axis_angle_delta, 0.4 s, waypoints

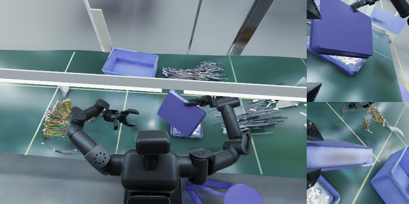R 491 -240 282, 18 77 -61, 72 -53 -46, 52. L 380 113 185, 1 -97 -26, -45 23 -86, 108. Camera -110 -24 1345, 49 3 -87, 5 -100 -1

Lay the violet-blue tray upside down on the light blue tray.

right position: 0.8 -4.5 -3.5; rotation: 0.46 0.51 -0.72 18.2; gripper: 1.1
left position: -1.4 0.9 -1.2; rotation: -0.08 0.73 0.68 8.2; gripper: 10.8
